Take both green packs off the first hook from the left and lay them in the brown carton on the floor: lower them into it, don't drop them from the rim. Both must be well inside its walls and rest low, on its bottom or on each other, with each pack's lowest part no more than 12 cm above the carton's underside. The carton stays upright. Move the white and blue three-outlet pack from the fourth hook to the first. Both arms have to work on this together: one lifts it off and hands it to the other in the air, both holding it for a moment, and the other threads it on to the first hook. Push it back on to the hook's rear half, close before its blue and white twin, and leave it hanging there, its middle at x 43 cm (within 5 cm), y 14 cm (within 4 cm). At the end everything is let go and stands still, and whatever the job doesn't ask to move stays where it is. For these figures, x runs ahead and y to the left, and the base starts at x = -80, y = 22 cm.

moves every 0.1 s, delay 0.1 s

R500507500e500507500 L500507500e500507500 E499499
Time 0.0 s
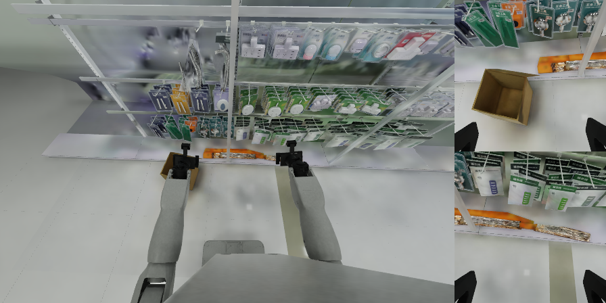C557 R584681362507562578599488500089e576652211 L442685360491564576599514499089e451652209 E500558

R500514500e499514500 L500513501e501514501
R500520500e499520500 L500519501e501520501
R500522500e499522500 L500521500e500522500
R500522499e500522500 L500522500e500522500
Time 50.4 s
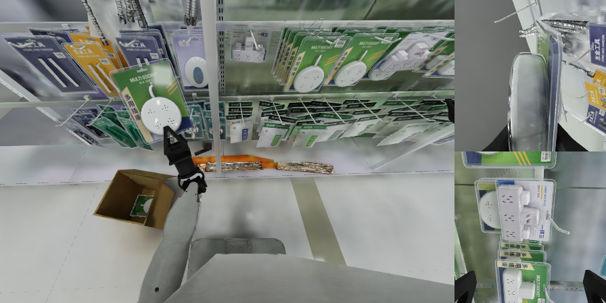C557 R669560346494504600500400504089e660596190 L457579323469424557470565570030e450648190 E500558

L440534492483483483490
L447531493484484484490
L452525494485486485490e533499500
L452524493486486484490e534500507
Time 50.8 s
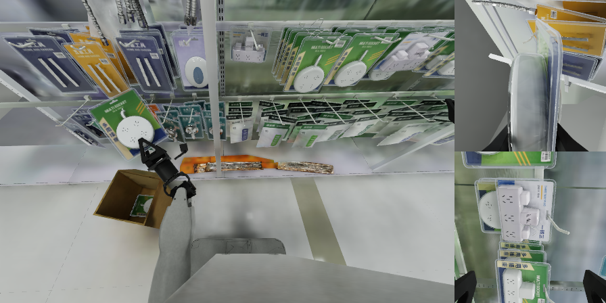C557 R669560346494504600500400504089e660596190 L429595322438454564476588540030e467647182 E500558

L452527493485485482490
L454527495485486483490
L453523495487487484490
L452523494488487484490
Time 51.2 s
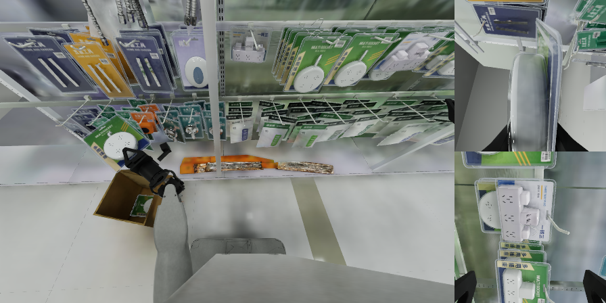C557 R669560346494504600500400504089e660596190 L409609320418489557496599514030e476647188 E500558

L454525495488489482490
L455528496488490481490
L453529496488490481490
L453529496489491481490
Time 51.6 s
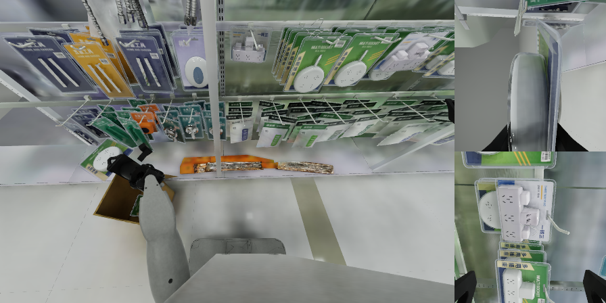C557 R669560346494504600500400504089e660596190 L390623317412525541525597495030e476649201 E500558

L455530497491492479490e474505539
L455530497491493479490e466504537
L452529496492494479490
L451530495493494479490
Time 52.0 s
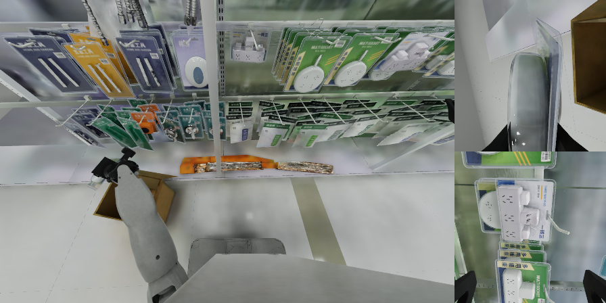C557 R669560346494504600500400504089e660596190 L372640313424559525557581485030e468650216 E500558

L454532496494495477490
L455533497494495477490
L458526496494495481490
L463520498495496485490
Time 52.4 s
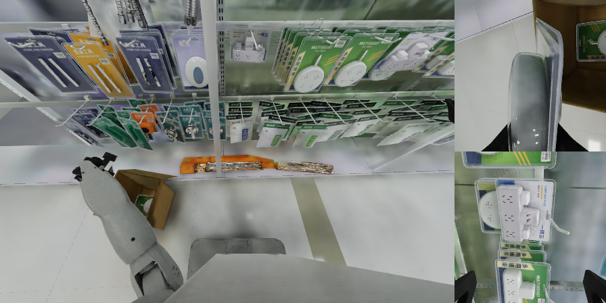C557 R669560346494504600500400504089e660596190 L358654310445582514581557483030e456649228 E500558

L479508501498498493490e484494521
L491499502e498498512
L500496503
L503500503
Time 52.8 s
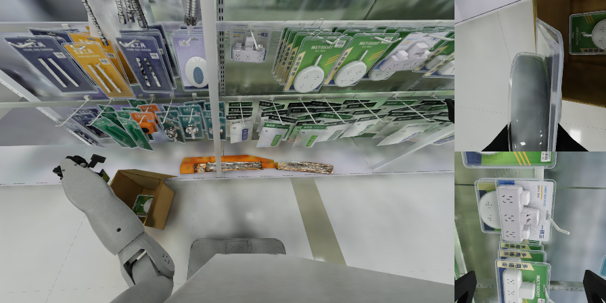C557 R669560346494504600500400504089e660596190 L347659308455589508588545485030e448647237 E500558

hold
hold
hold
hold
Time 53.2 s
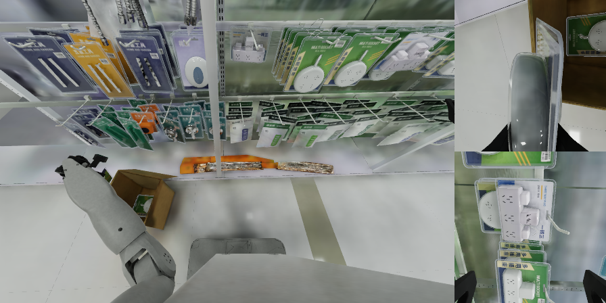C557 R669560346494504600500400504089e660596190 L348659309456589508588545485030e449647237 E500558

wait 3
L497520500500500499490
L496541500
L498559499499500497490
L499566497498499495490
L499568496498499495490
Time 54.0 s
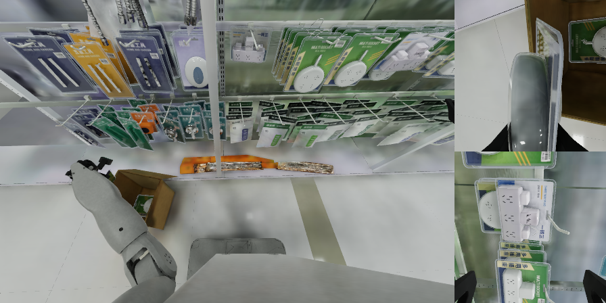C557 R669560346494504600500400504089e660596190 L346673311456589510588545484030e450647236 E500558

L498566497498499496490
L498564499499500497490
L498563501499500497490e493499503
L499563501499500496490e489498504
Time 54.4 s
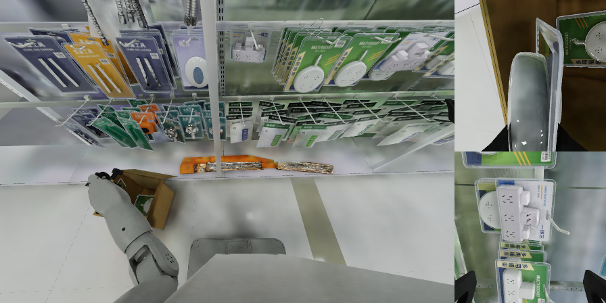C557 R669560346494504600500400504089e660596190 L344699310459591508589542483030e450647237 E500558

L496563498499499496490
L495554499
L499547502
L501537502
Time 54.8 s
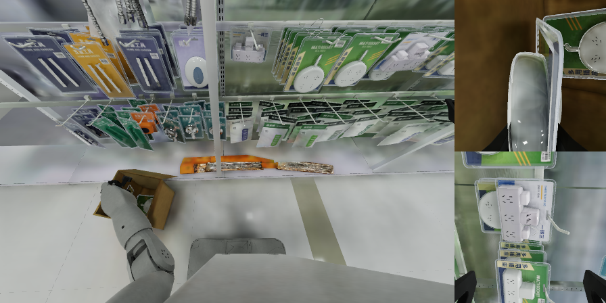C557 R669560346494504600500400504089e660596190 L343723309462592507591539483030e447646240 E500558

L502532501500500500490
L502527501
L503525500500500501490e493499503
L502524500e493499503
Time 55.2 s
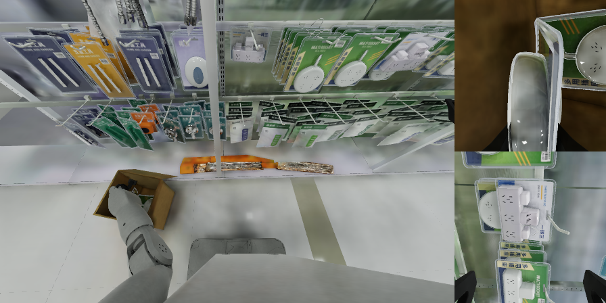C557 R669560346494504600500400504089e660596190 L344735309461592507590540484030e444644243 E500558

L500525498500500501490
L502526499500500501490
L504525502
L503515502
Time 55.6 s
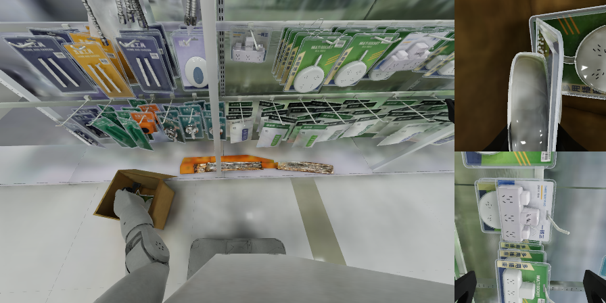C557 R669560346494504600500400504089e660596190 L344745309459591507589542483030e442643245 E500558

L500505501
L499500501
hold
L501502500
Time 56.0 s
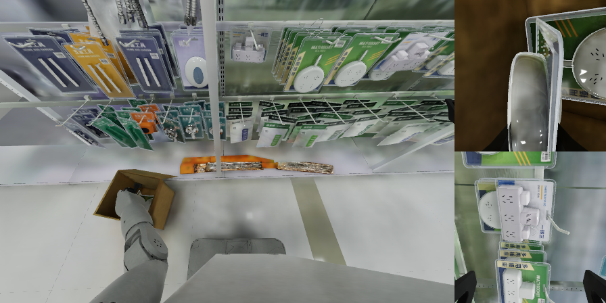C557 R669560346494504600500400504089e660596190 L344747309459591507589542483030e441642247 E500558

L501502500
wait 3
L503503500500500500540
L505504500500500500540
L507506499500499499540
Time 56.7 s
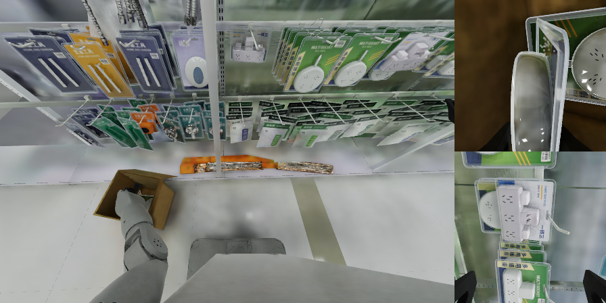C557 R669560346494504600500400504089e660596190 L344747309459591507589542484044e441642247 E500558

L507507499500499499536
L513514498499500497522
L520521496498500495511
L523525494498500494500
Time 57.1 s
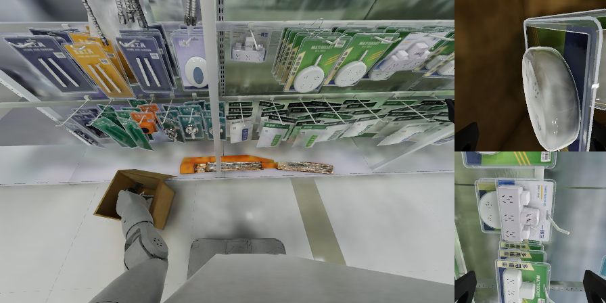C557 R669560346494504600500400504089e660596190 L347749309460592507590540484088e441642248 E500558

L521524495499500494500
L520523496499500494500
L521523496499500494500
L513501497499500497500
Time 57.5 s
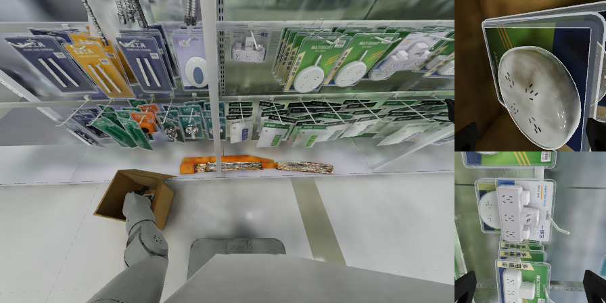C557 R669560346494504600500400504089e660596190 L356759307469595505593532483089e441642249 E500558

L509480497
L505455499
L510447495500500501500
L511438494500500502500e525516456
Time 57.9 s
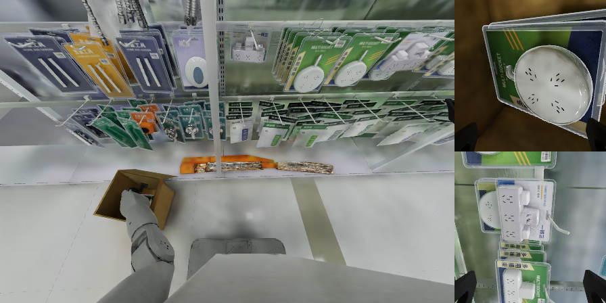C557 R669560346494504600500400504089e660596190 L357747309470595506594530484089e447644244 E500558

L507431495e516514456
L503427494500500503500
L498427493500499504500
L506431496501502505500
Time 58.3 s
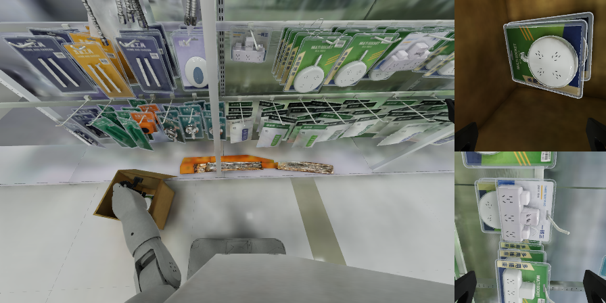C557 R669560346494504600500400504089e660596190 L360719308469595506593532484089e454649230 E500558

L516433501502504506500
L529438502504507509500
L539445501505509512500
L550453500506511512500
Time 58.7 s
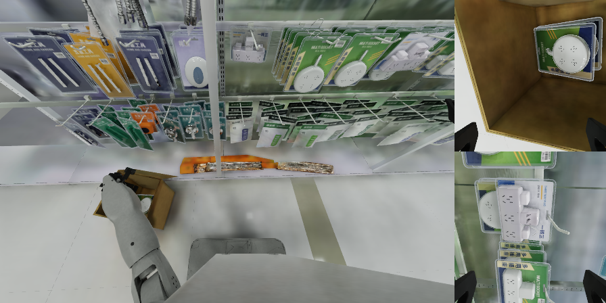C557 R669560346494504600500400504089e660596190 L365689310457589513587545480089e458650220 E500558

L554455501506513513500
L553454500506513514500
L551453500507512514500e513498454
L550453500507512513500e504497454
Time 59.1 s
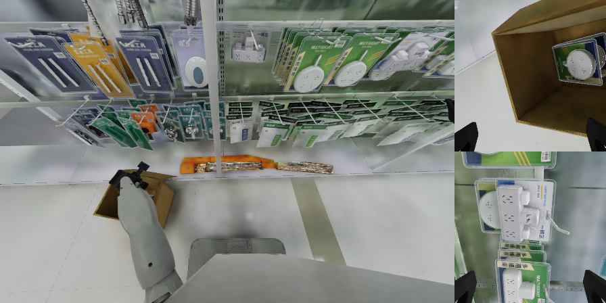C557 R669560346494504600500400504089e660596190 L385668313444577530571563471089e469650205 E500558

L547453499506512514500
L547453500508512515500
L552455501510513514500e501493461
L560462502512514512500e498491457
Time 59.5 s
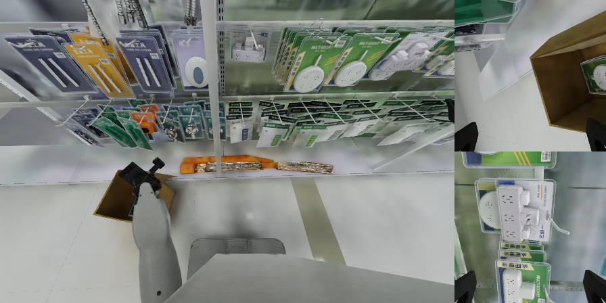C557 R669560346494504600500400504089e660596190 L405646315436559550550581469089e472648190 E500558

L561468500513514512500
L560473499515514511500
L562477499516514509500
R507504511501499500500 L565485499517515508500
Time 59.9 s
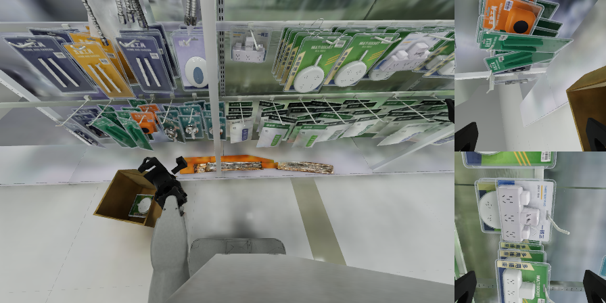C557 R669560346494504600500400504089e661596191 L430630318440532573528594481089e472644175 E500558

R513508522501498500500 L563487499518514508500
R518511529500498500500 L563492499518514507500
R511501518e508491515 L538502499509509503500e479497489
R504495507e503497507 L511508499e469503499
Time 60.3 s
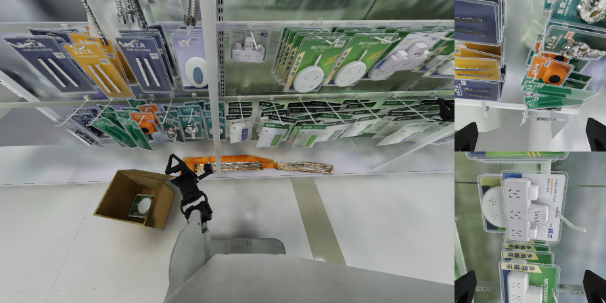C557 R673564352492504600500400504089e663593194 L453621318452505588516599503089e472639164 E500558

R505499512502498500500 L522496501508506505500
R506503511e504495509 L524492502509506505500e481502502
R506503506e503496505 L517505500501504500500e480503504
R500496501e501499501 L501506500e476503507
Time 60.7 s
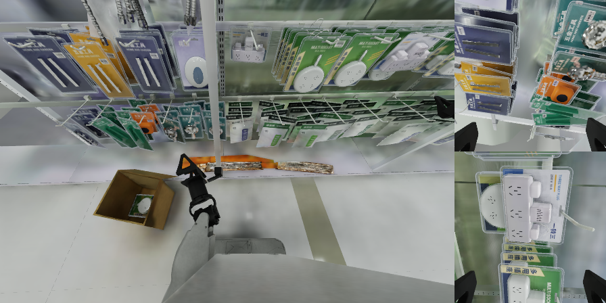C557 R676566357491503600500400503089e665591198 L464621319461496592513599510089e462640164 E500558

R499497500e500500501 L497502500e472503508
Re500500500 Le474503509
R506503512 L528495501509506503500
R506503512e505493510 L527496501508506503500e483503509
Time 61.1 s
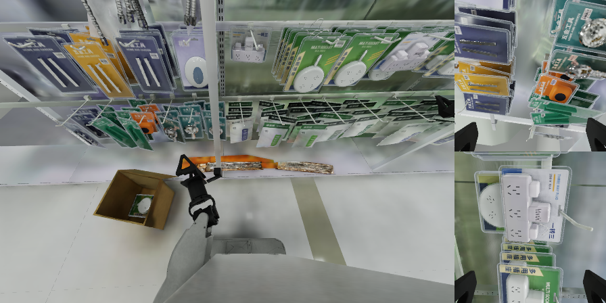C557 R676565357491502600500400502089e665590199 L464620319461492592511599513089e453641166 E500558

R505502507e503496506 L514505501501503500500e476503511
R500497501e501500501 L498503500e469502513
Re500501500 L495499500e468502514
R507504511501498500500 L525494502509506504500
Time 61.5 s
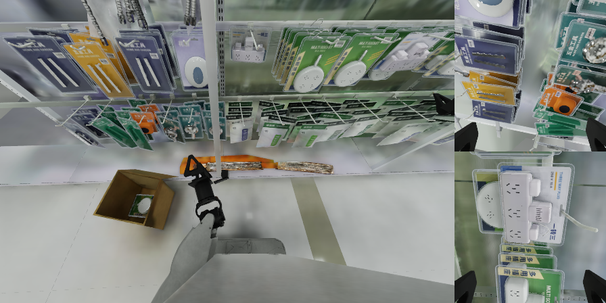C557 R677565360490503599499400503089e667588201 L470620319465488593511598516089e447641169 E500558

R507504511e504493509 L527495501509506504500e484503514
R507504506e503496506 L513505501501503500500e479502515
R500497501e501500501 L497504501e472500515
R507501512 L520493502509505505500
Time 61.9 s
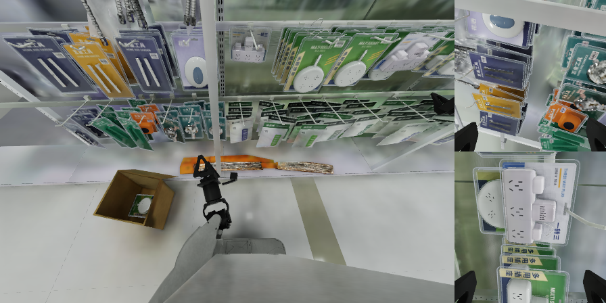C557 R679567363489503599499400502089e668586203 L478619319471481594510597523089e442642174 E500558

R506504512e505491510 L523493502509505504500e485504519
R512506518500498500500 L540497502510509504500
R514504523502497500500 L549491503516511506500
R521509529500498499500 L560488504520514509500
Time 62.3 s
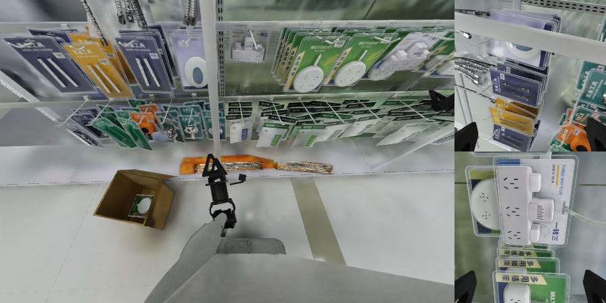C557 R682568368486500599501400500089e669582208 L490614319483464592508592538089e440644180 E500558

R519502528 L560488506519514508500e525512525
R515495525501498498500 L557486505520513507500e529512526
R511491516 L533494504511506503500
R507488507 L523499504506504502500
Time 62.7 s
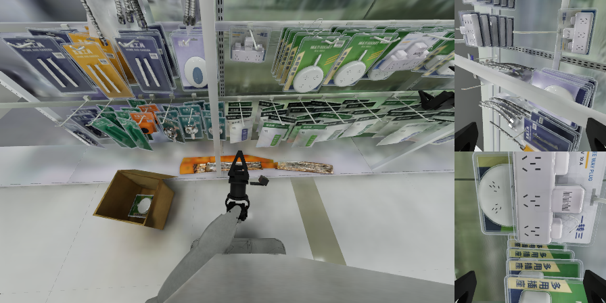C557 R687574378483502599501400502089e673569217 L514608320505439579508579561089e447648189 E500558

R504488503 L521496502508504503500
L514500502505503503500
R501505500 L504502502
R501504499 L497501499
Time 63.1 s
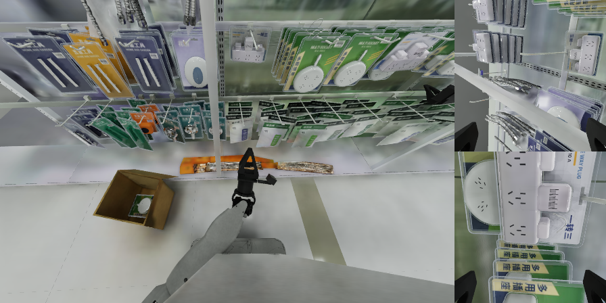C557 R688570379483500599499400499089e674564219 L522607322511433574509575566089e450649195 E500558

R502503499 L497504499
R501504499 L497504499
L498503499
L498502500
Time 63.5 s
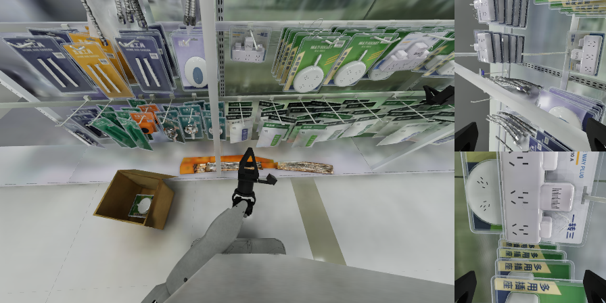C557 R688570379483500599499400500089e674564219 L522607322511433574509574566089e449649196 E500558

hold
hold
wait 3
R498502504
R497501507
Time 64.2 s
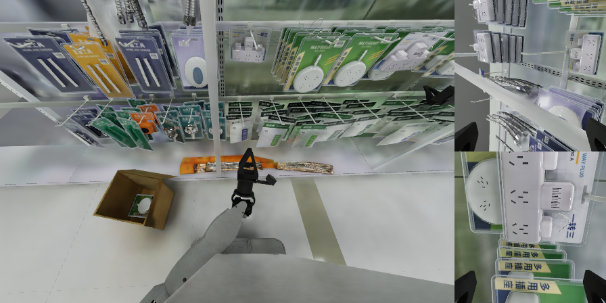C557 R688571379483500599500400500089e674564219 L521607321511433574509575566089e449649196 E500558

R499499508e500500508
R503485510e498510508
R504482511504501500500
R502491512
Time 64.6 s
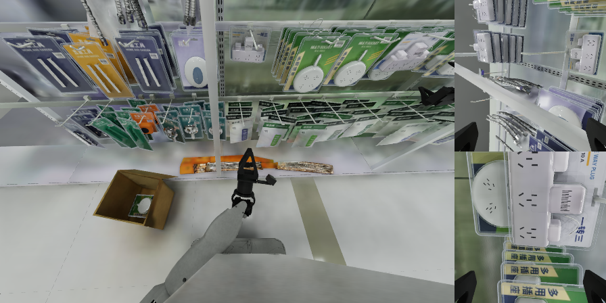C557 R688572381483501599500400501089e674564221 L521607321511433574509575566089e449649196 E500558

R499498514
R498497512e494522512
R498494515502501501500e493522515
R497493517
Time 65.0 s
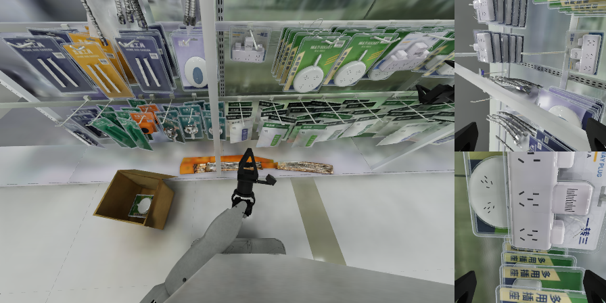C557 R688573385484501599499400501089e672571225 L521607321511433574509575566089e449649196 E500558

R498492514
R498494515
R499497517
R499495522
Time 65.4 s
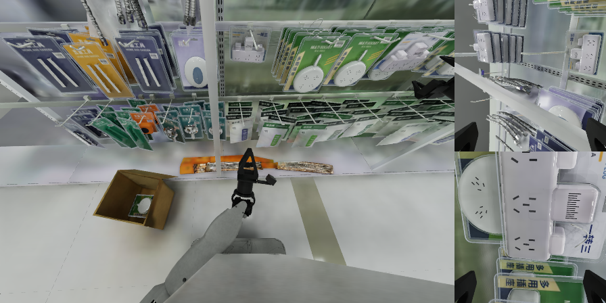C557 R688572391485501599499400501089e669577231 L521607321511433574509575566089e449649196 E500558

R496495517
R496495520501500502500
R496497522
R499494523
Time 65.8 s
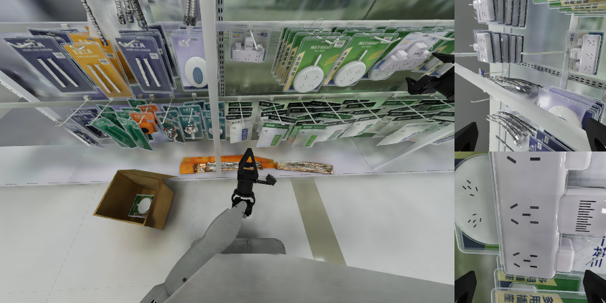C557 R687573398485501599500400501089e665583240 L521607321511433574509575566089e449649196 E500558

R494493523
R495495522
R498496514501500500460
R499496506501500500460
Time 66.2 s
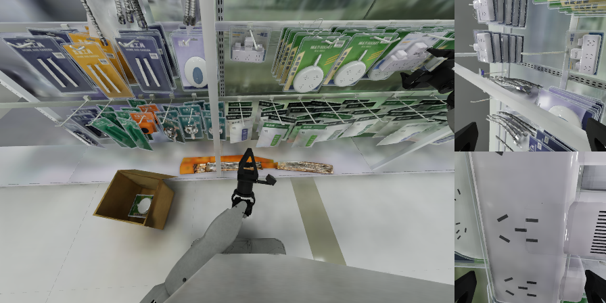C557 R685572406485500599501400500082e660586249 L521607321511433574509575566089e449649196 E500558

R499499501500500500460
R500499500500500500460
R500500500500500500460
R500499500500500499460
